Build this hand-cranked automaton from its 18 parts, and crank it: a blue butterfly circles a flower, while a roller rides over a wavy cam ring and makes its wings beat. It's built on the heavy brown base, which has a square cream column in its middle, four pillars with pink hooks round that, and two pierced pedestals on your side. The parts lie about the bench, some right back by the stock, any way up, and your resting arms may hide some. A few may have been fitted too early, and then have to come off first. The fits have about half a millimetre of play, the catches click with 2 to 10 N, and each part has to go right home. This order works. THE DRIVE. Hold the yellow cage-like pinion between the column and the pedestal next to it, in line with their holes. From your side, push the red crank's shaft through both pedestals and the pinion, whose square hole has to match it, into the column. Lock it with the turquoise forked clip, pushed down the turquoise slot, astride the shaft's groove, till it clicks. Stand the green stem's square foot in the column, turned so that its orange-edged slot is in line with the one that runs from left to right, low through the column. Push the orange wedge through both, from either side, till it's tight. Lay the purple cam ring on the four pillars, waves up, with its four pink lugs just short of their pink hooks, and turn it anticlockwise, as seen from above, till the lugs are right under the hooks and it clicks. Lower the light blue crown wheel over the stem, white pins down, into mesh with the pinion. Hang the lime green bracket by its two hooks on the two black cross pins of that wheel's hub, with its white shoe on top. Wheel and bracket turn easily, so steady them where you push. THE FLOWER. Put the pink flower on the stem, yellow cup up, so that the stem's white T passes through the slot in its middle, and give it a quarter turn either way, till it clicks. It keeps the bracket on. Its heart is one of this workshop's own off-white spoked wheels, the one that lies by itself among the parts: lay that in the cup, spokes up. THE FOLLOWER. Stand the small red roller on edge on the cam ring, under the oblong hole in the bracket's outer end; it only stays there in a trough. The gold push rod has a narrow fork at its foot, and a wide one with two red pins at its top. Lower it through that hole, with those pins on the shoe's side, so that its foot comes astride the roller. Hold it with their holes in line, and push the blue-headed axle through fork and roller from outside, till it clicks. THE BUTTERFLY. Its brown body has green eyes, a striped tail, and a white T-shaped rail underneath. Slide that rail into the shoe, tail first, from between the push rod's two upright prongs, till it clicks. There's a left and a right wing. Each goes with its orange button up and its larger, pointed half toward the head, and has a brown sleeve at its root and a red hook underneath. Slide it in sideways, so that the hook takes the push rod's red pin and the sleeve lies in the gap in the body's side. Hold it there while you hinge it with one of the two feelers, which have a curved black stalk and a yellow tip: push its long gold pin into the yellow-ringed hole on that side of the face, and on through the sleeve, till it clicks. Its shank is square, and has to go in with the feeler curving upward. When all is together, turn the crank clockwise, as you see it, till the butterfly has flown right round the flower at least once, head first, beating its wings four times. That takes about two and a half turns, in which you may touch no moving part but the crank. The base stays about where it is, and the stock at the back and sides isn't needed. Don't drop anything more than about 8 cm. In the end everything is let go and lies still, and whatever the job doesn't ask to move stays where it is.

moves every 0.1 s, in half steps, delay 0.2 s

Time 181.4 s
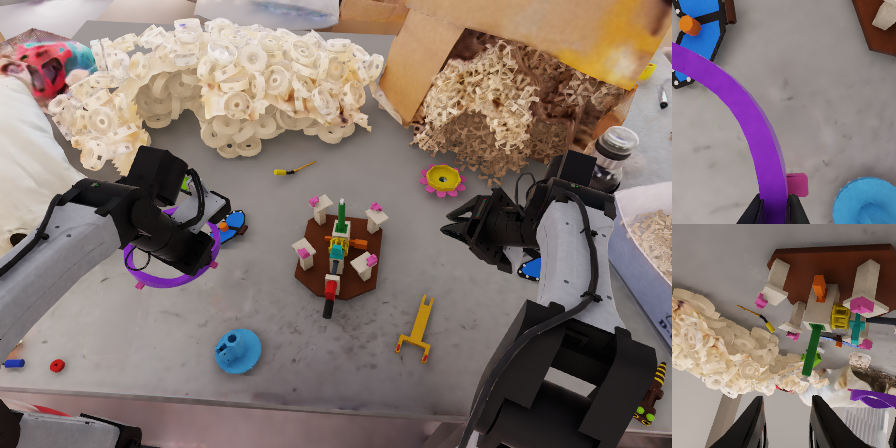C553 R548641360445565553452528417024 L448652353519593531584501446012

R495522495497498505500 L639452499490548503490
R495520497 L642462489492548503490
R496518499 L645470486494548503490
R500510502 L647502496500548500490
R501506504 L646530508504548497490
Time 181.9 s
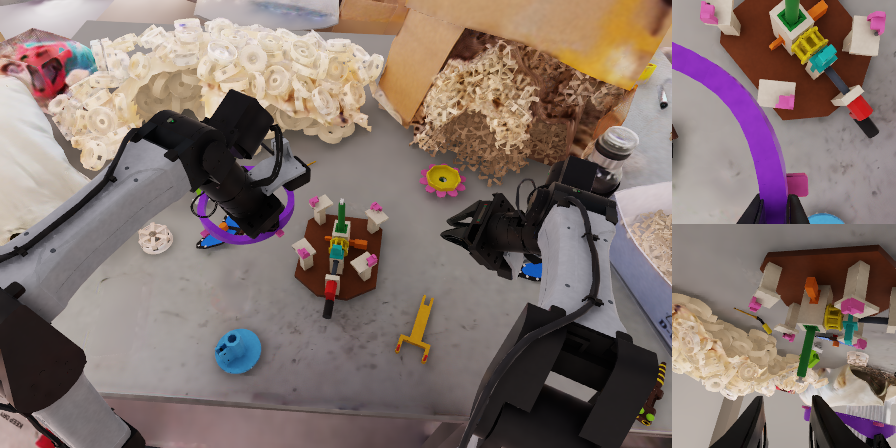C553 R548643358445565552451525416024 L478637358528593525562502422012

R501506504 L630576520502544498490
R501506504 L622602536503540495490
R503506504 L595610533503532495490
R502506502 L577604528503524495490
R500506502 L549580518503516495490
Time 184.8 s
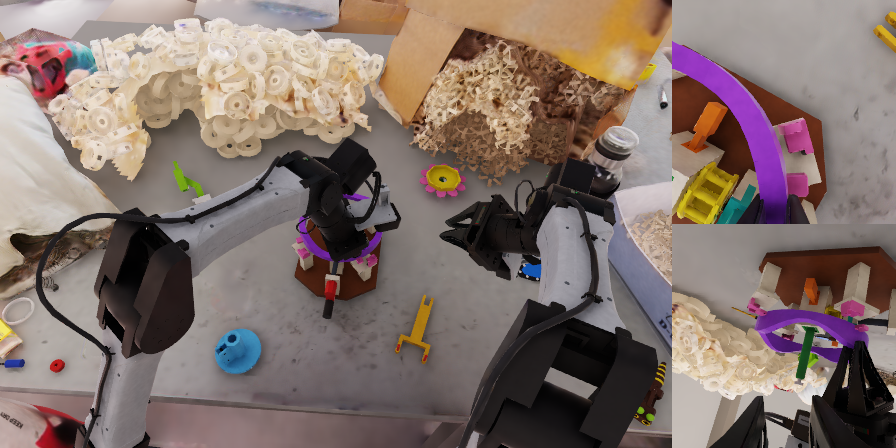C553 R547644359444564552452525416024 L511665362533594512532501405012

L502508500
L502506500
hold
hold
hold
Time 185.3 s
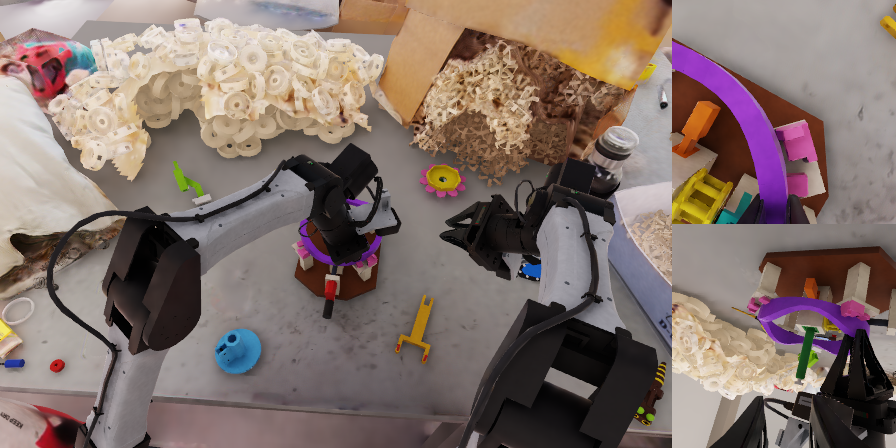C553 R547644359444564552452525416024 L511668362532594511532500405012

L506496511502486500490
L513494522504470497490
L527486533507460493490
L538480539511456488490
L549470546516460482490
L556460555519466475490
L549460550519476477490
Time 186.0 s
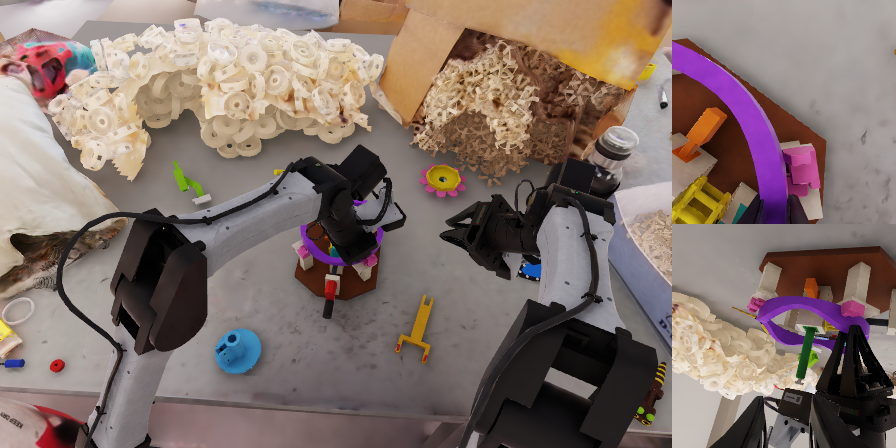C553 R547644359444564552452525416024 L514668363531594516546500411012

L543462547519486479490
L544462544519490479490
L542462545519490479490
L522476529513494488490
L500492512504498499490
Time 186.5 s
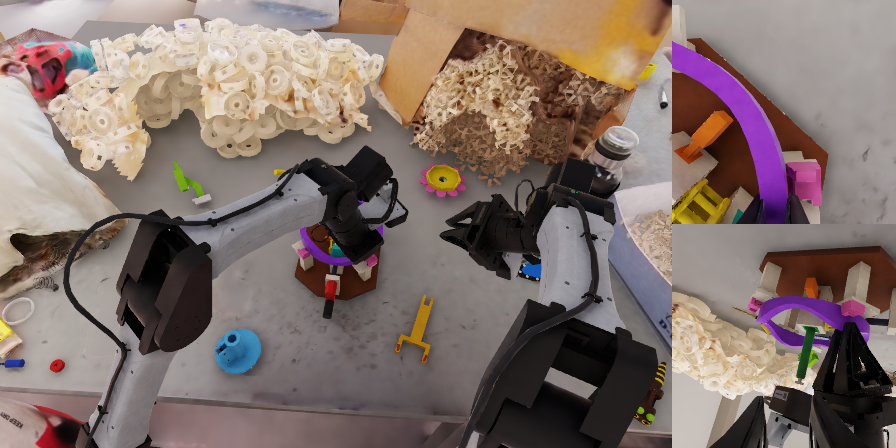C553 R548644359444564552452525416024 L515668364529594518553500415012

L501494508
L501496506502500500490
L501496506
L501496506
L501496506
L501496506
L501496506
L501498506
L503496504
L503498504
L503496504
L501498504
L501498504
L503498504
L503498504
L503498504
L503498504
L503498504
L503498504
L503498504
L502498502
L502498502
L502498502
L502498502
L502498502
L502498502
L503498504
R500500500500500500527 L503498504500500498525
R500500498500500500527 L502498502500500498525
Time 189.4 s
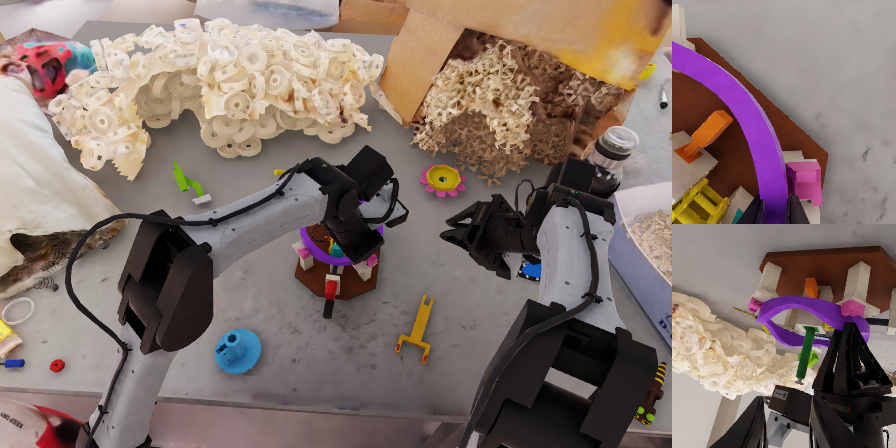C553 R548644359444564552452525416024 L515668364529594518553500415012

R500500500500500500515 L502498500500500500520
L492506489495500505500
L486510486493500507500
L484510486493500507500
R488498500513486490500 L481508480491500509500
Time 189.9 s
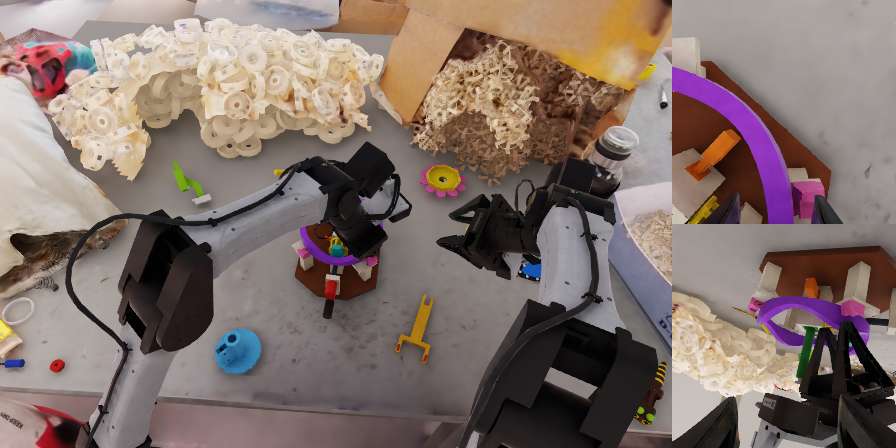C553 R548644359444564552452525416051 L517666367532592522553501415036

R478494499528472482500 L479506479491500509500
R454492488548450469500 L477486479491500505500
R430490477563432459500 L479468481494498503500
R409488466578418453500 L473440483489486491500
R402482465590412451500 L468412486485472482500
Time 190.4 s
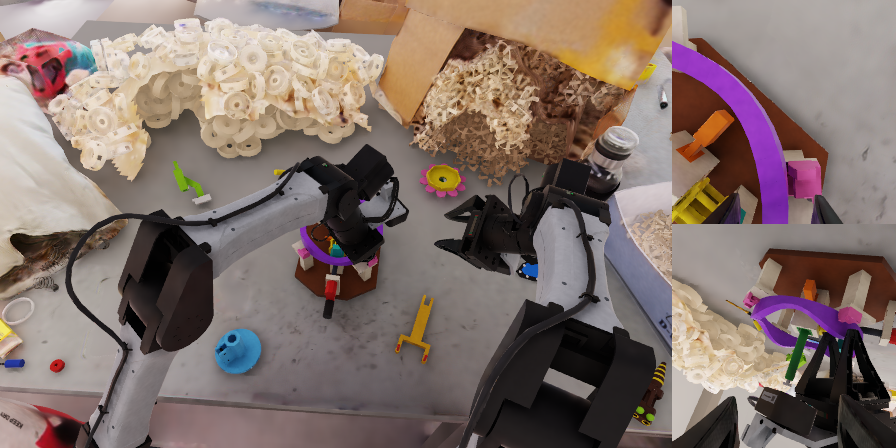C553 R545645358443564551465537414051 L515668364528594518553500415036

R400494465596410452500 L444388502479448465500
R401508467598410452500 L426368518477428453500
R401520467603412456500 L405366531474414445500
R401524467605412457500 L396382535468408442500
R403524469610414461500 L401404530466414446500
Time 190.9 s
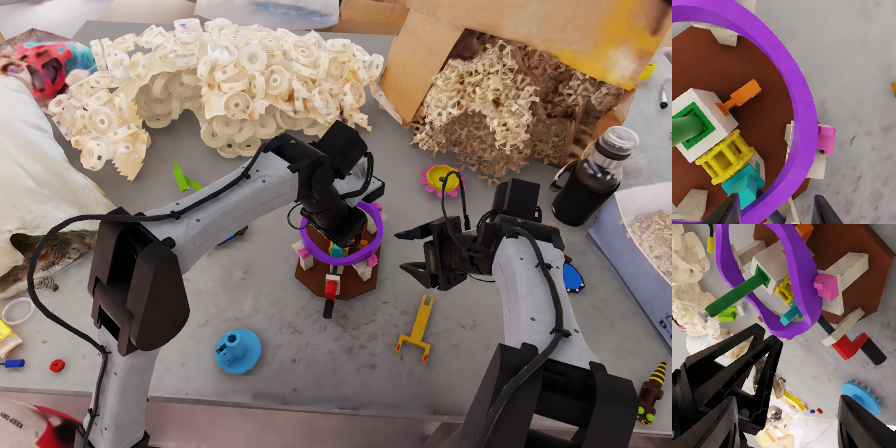C553 R526648350433559545521574436051 L505655366536592516572484432036

R401520471612414464500 L409418527469422448500
R401520471617416470500 L431438515479444463500
R401518471618418474500 L448452505489464475500
R401518469620420477500 L475466497496482486500
R399516471623420481500 L490476489499492490500
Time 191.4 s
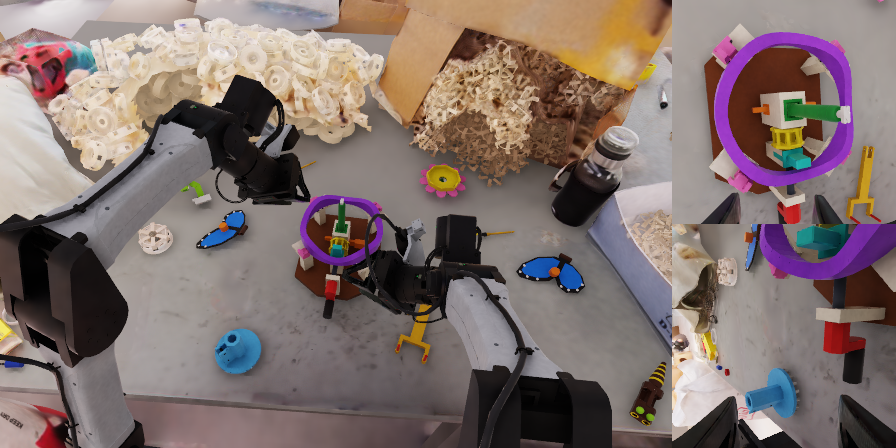C553 R506658341422552536556583502051 L484641375548584524588456480036

R397516470625422485500 L498478486499496492500
R397520468624422489500 L500478484501498494500
R398528464621424496500 L502478484501500494500
R400528461619426500500 L500478486503500494500
R407528458607432503500 L500480488503500494500
